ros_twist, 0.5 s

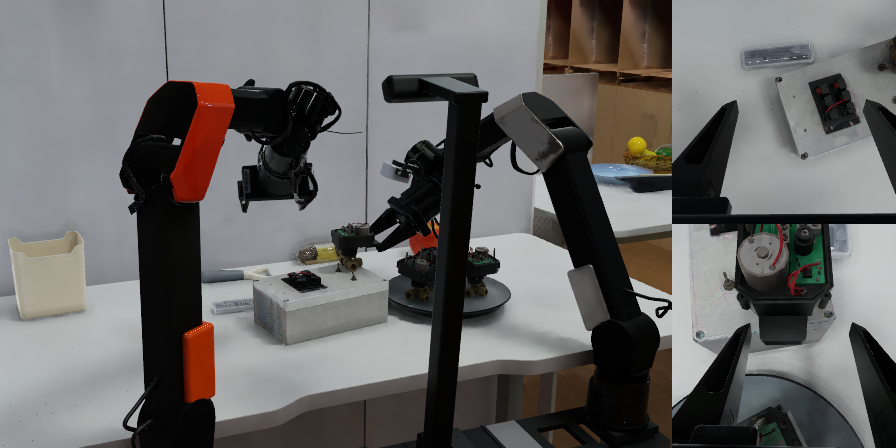R 361 -90 118, 4 85 -53, 100 -3 1, 62. L 281 117 219, 76 -13 -64, -16 -99 0, 82. Camera -902 494 528, 89 -36 -26, -38 -93 0

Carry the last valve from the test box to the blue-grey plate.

right_twist: {linear: {x: 0.002, y: 0.001, z: -0.004}, angular: {x: 0.00, y: 0.00, z: 0.00}}
right_gripper: {position: 0.063}
left_twist: {linear: {x: 0.000, y: 0.000, z: 0.000}, angular: {x: 0.00, y: 0.00, z: 0.00}}
left_gripper: {position: 0.083}
